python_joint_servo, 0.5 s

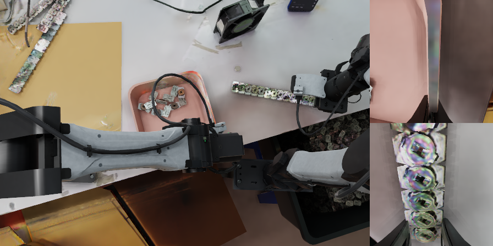R joints -29 89 46 -46 3 -112, 206 -399 17, -1 -5 -100, 99 -12 -1, 30. L joints -83 105 68 -56 -12 -11, 75 -23 35, 20 9 -98, -93 -30 -22, 4. Camera 6 -2 718, 17 -5 -98, 4 -100 6
right.servo_j([-0.498, 1.556, 0.805, -0.807, 0.048, -1.948])
right.gripper.move(0.030)
left.servo_j([-1.443, 1.838, 1.192, -0.985, -0.214, -0.187])
left.gripper.move(0.004)

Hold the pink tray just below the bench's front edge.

right.servo_j([-0.498, 1.556, 0.800, -0.805, 0.058, -1.948])
right.gripper.move(0.048)
left.servo_j([-1.443, 1.828, 1.182, -0.976, -0.211, -0.186])
left.gripper.move(0.026)
